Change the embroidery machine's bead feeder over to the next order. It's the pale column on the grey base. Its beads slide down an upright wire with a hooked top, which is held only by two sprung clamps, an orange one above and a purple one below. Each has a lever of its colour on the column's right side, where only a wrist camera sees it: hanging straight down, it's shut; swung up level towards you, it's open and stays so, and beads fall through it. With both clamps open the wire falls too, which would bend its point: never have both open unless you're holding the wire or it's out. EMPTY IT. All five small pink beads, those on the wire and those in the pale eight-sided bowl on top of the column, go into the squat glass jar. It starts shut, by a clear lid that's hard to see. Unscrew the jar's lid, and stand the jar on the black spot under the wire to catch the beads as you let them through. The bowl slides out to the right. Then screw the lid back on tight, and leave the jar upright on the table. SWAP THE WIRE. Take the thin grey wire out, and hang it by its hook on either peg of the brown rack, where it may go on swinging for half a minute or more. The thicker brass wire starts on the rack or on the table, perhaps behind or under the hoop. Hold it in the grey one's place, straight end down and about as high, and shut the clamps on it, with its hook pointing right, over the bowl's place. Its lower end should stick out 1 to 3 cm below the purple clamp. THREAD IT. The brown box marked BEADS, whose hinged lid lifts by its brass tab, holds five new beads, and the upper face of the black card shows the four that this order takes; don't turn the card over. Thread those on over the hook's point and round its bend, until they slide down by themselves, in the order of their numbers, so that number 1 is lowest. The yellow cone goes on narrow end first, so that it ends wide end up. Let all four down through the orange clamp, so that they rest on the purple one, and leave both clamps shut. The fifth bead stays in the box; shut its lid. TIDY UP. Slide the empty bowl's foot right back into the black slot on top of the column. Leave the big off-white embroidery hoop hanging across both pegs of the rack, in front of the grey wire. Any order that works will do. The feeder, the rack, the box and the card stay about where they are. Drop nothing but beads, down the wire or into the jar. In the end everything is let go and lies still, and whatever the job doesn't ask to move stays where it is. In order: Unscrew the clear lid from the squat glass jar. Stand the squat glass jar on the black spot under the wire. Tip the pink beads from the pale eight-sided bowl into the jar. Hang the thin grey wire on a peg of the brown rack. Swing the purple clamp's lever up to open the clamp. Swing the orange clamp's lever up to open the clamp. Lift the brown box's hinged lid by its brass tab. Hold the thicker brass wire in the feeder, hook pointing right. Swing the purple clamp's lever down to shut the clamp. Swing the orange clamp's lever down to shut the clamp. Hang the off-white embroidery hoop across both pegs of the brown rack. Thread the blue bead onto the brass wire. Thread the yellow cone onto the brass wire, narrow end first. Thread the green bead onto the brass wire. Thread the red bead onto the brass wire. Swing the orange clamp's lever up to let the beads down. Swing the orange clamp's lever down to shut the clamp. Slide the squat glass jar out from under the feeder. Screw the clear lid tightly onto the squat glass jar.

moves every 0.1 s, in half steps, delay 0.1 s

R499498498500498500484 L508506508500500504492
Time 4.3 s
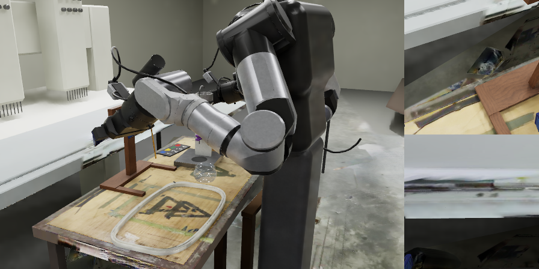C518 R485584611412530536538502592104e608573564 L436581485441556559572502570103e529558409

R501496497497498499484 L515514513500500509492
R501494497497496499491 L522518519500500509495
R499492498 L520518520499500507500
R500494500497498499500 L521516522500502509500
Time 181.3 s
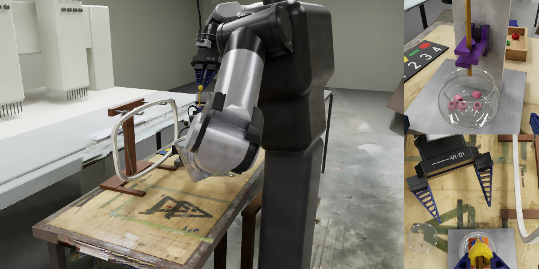C518 R499558556478576439406501535017e575491621 L497604538504521598600500496095e509557412

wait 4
R497498499500500500514
R497500499500500500508
hold
R503504501
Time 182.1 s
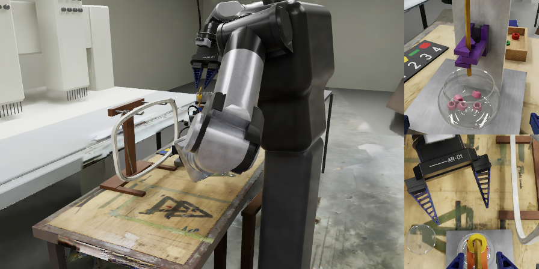C518 R498557556477576439406500535026e575491621 L497604538504521598600500496095e509557412

R503498503
R505492506
R507476516
R510466522
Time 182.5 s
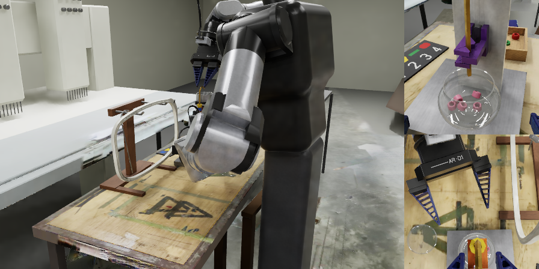C518 R499555557478576438406501535025e576490621 L497604538504521598600500496095e509557412

R515466535506496499500
R524472544509492500500
R531500550515486500500
R537530554522482499500
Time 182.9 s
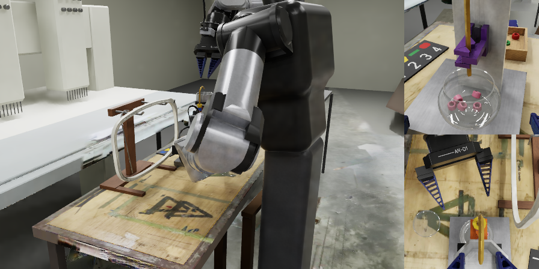C518 R502549564480578441405499530025e579488620 L497604538504521598600500496095e509557412

R531534541519486498500
R528540538519486498500
R528552544524480500500
R523538531517486499500
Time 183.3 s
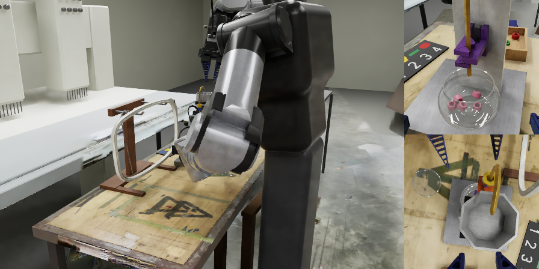C518 R507556573485586452402493518025e581488620 L497604538504521598600500496095e509557412

R518542525516486497500
R517558534523480498500
R517550523516484497500
R516550521515484500500
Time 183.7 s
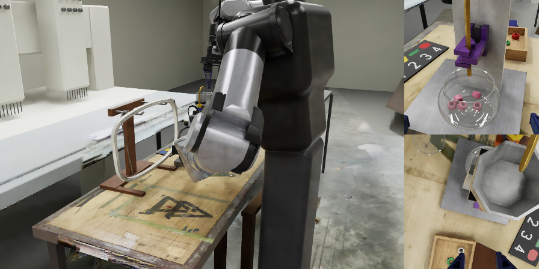C518 R510564580489592463401491506025e581489621 L497604538504521598600500496095e509557412

R515562528522480501500
R515556519516484497500
R514556518516486497500
R516566526520482500500
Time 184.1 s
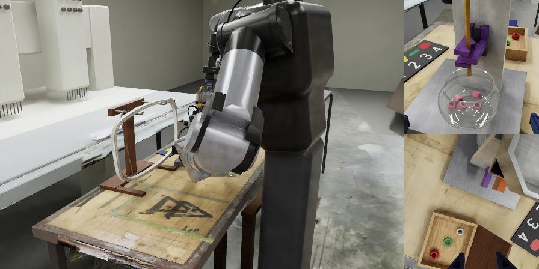C518 R512574585491596475401490494025e579491621 L497604538504521598600500496095e509557412

R520564520516484497500
R520564520516484497500
R518568521519482498500
R522566519519484498500
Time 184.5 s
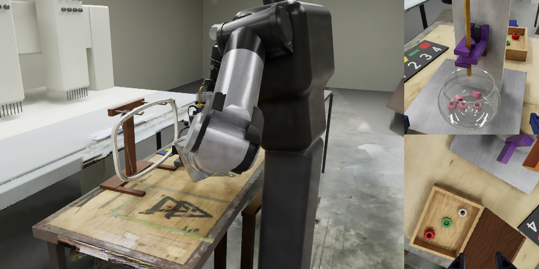C518 R514587591493599488402490481025e577494622 L497604538504521598600500496095e509557412

R520566520519484498500
R521570522519482498500
R521566517516484497500
R520556515515486495500
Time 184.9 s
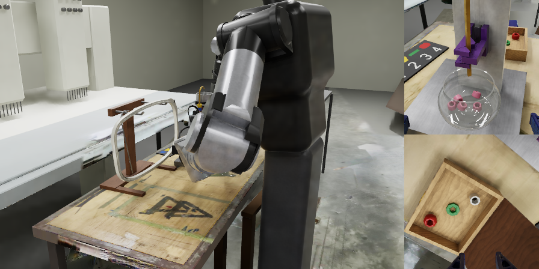C518 R516599596492600501405493468025e574499622 L497604538504521598600500496095e509557412

R516546512514488496500
R517540510512490497500
R517532508509492496500
R514526507507492497500
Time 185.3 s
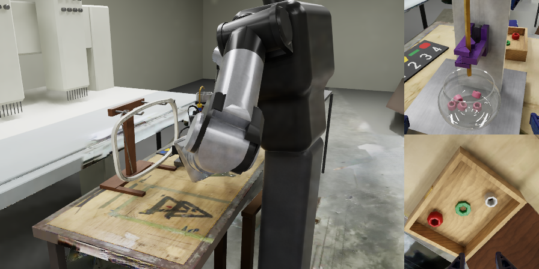C518 R518607599492599510408497460025e571503622 L497604538504521598600500496095e509557412

R510520507505494498500
R511520504504496498500
R509518505505496498500
R511520504505496498500
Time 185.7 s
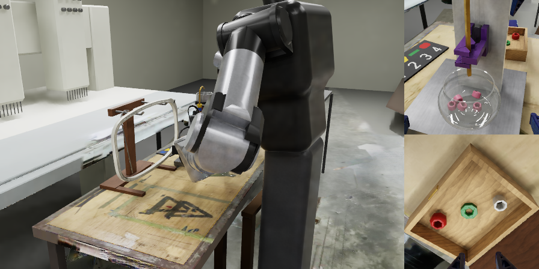C518 R518611600492599513410498457025e570506622 L497604538504521598600500496095e509557412

R510518507505496498500
R511516506503496497500
R508510503
R507506501
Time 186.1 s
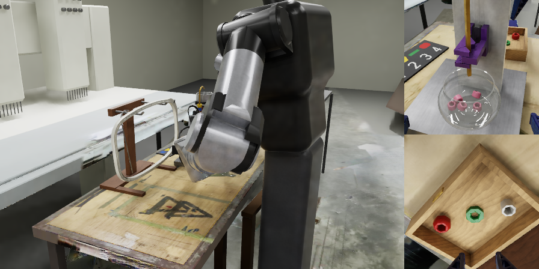C518 R519613601492598515411500455025e569507622 L497604538504521598600500496095e509557412

R504504500
R504504500
R504504500
R504504500
R504504500
R505504502
R503504501
R503502501
hold
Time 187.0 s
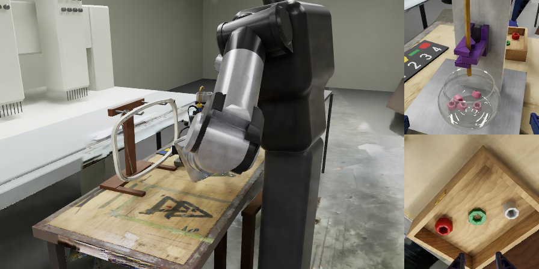C518 R520614601493599515411501454025e569508622 L497604538504521598600500496095e509557412

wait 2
R501512502
R499522503
R500532500
R499532503500498500500
R501530502
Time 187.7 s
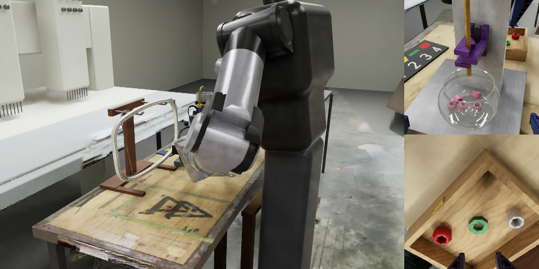C518 R520618601493598516411501454025e568510622 L497604538504521598600500496095e509557412

R500518500
R499514498e504520500
R497514499e504522500
R499514498
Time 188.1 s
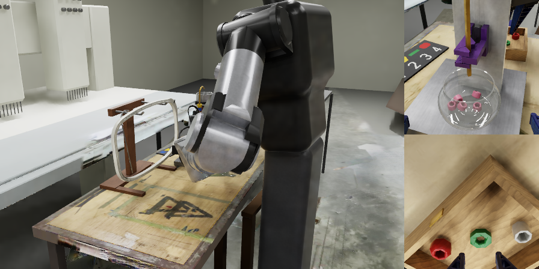C518 R520622601493598516412501453025e568514622 L497604538504521598600500496095e509557412

R497514499
R497514499
R500512500
R500508500
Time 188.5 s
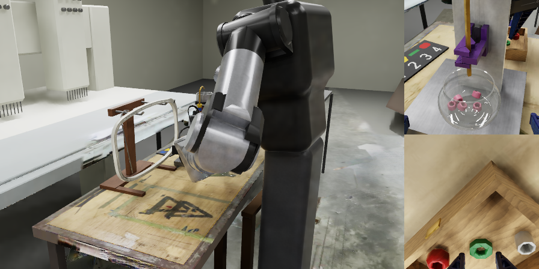C518 R520625602493598516412501453025e568516622 L497604538504521598600500496095e509557412

R497508499
R497504499
R499504498
R501500497
